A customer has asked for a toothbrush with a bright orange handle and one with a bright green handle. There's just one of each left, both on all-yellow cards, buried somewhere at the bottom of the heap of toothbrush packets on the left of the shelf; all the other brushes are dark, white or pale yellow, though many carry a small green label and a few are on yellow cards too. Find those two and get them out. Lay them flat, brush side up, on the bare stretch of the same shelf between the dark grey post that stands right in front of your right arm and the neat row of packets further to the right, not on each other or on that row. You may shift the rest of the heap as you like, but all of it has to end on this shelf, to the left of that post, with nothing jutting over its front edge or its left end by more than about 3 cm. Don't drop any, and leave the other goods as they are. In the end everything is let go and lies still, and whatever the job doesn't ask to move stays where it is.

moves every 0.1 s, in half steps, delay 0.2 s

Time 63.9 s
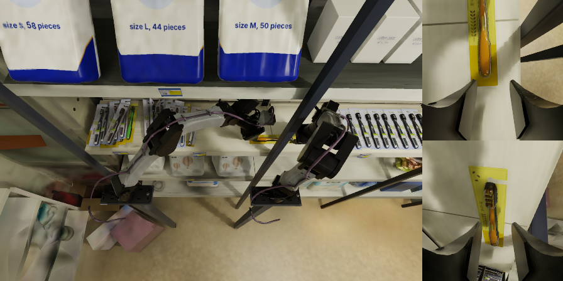C563 R601716363499597523498523403038 L557710362573568497500496400043

R506506522505496497500 L453472531508468489500
R506504522505496497500 L443482527507466493500
R505506517504496499500 L441478531507464493500
R505506515 L438474534508462491500
R503504513 L430476535507460493500
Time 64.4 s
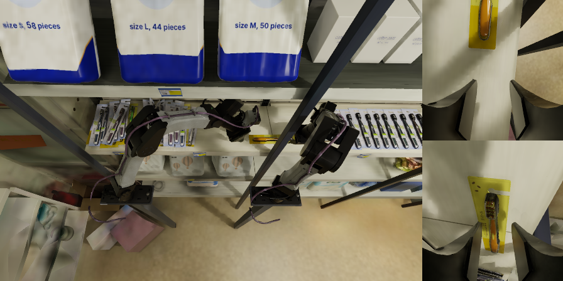C563 R602720365498598522499522402038 L541708361572569505511495401043

R502502513 L453480531507468493500
R502502511 L454482534507468493500
R500506508 L447486530507466495500
R498508508 L425490527505462497500
R498506508 L447486530507466495500
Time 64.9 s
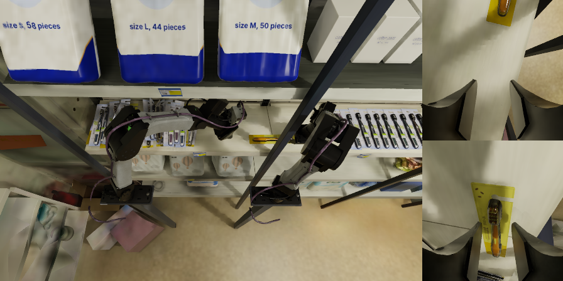C563 R602721366499597523499523403038 L528704363571568518527496404043

R497508505 L448482534507466493500
R495510505 L442486535507466495500
R495512505 L422492533505462497500
R495508503 L445490532505468497500
R495508505 L445490532507468497500
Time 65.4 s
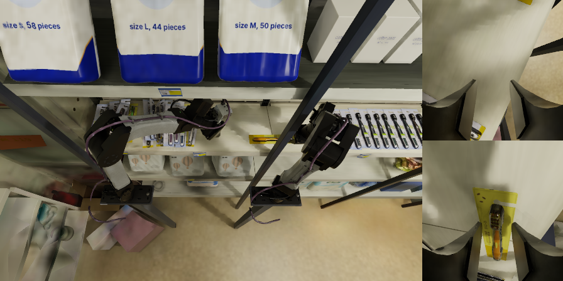C563 R603723367499597523499523403038 L513703365568568529542497409043

R495508505 L440494533505468497500
R495512505 L420498533504462499500
R495510503 L440494533505468497500
R497506504 L442494533507470497500
R497504504 L436498534504468499500
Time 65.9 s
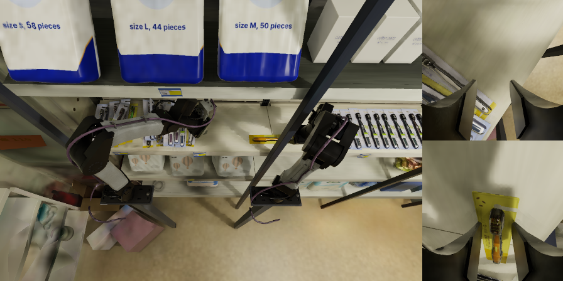C563 R603725367499597523500523403038 L498701368562567540557497418043

R497504504 L417500536504464499500
R497504504 L438498532504470499500
R497504504 L439500530504470499493
R497502504 L432504531502470500493
R498502502 L415506536502466500495
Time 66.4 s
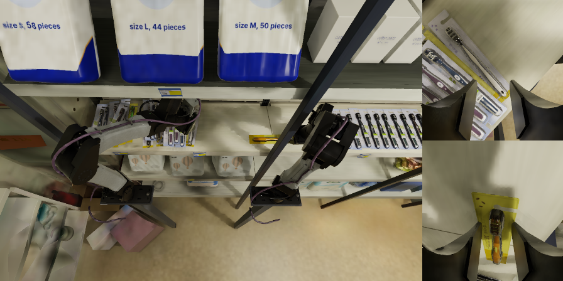C563 R603725367499597523500523403038 L485699372556566550568497427042

R498504502 L437502530502472500500
R498502502 L437504528502472502500
R498504502 L429508526500472502500
L410512529500466502500
L430512522500472502500
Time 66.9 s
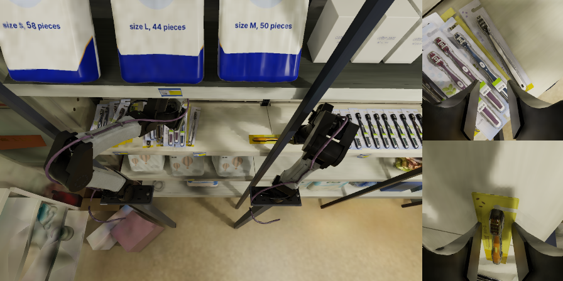C563 R603725367499597523500523403038 L472699376548565559578498438036

L434510521499474504494
L428510524497472504494
L409512526497468504500
L431512519497474504500
L434514515497476504500
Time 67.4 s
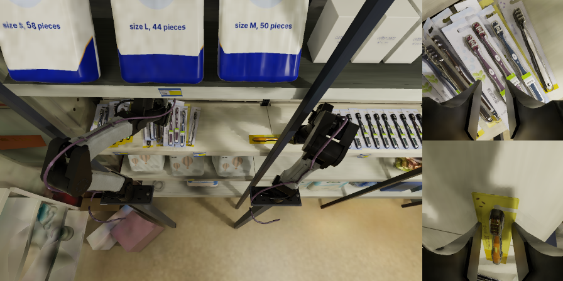C563 R602725368499597523500523403038 L457699381538565566588498452030

L431512519498476502500
L412512523498470502500
L435510517498478502500
L440510516498482502494
L435510519498480502494
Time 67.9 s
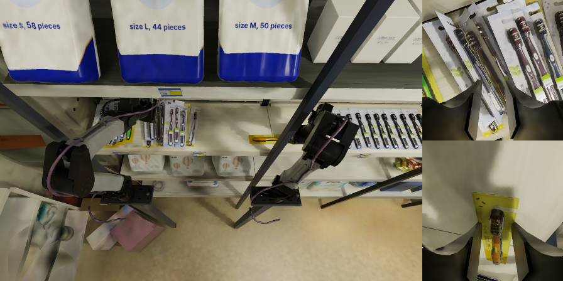C563 R602725368499597524500524403038 L441699385525565572595498469030

L418510524498476502500
L441510521498482502500
R500502500500500500462 L442510523498484502500
R500502500500500500462 L437512528498482502500
R500500498500500500481 L419510535498476502500
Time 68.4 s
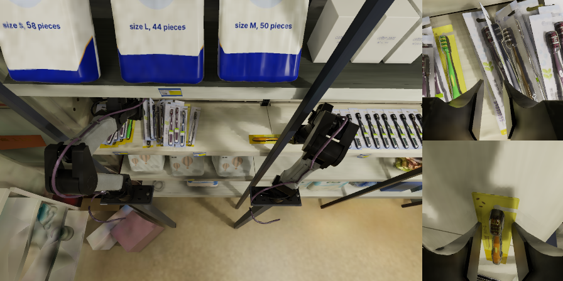C563 R602725368499597524500524403028 L427699387515565575598498483025

R498500498498500500484 L437504536500482502500
R498500498498500500484 L447498540504484503495
R498500498498500500484 L451498541505486503495
L449502541506486501500
L453500541505486503500
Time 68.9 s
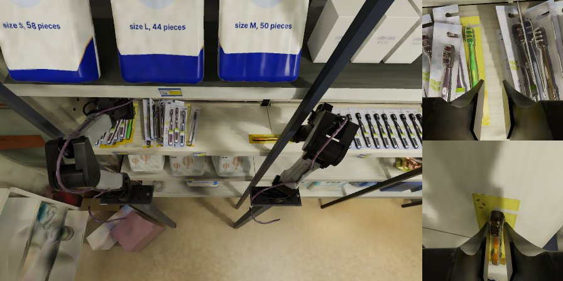C563 R602725368499597524501524403017 L415702389505568573600497496022

L467492542507492504500
L482496539509496504500
L486502536509496504500
L489510533507496504500
L490520529505498503500
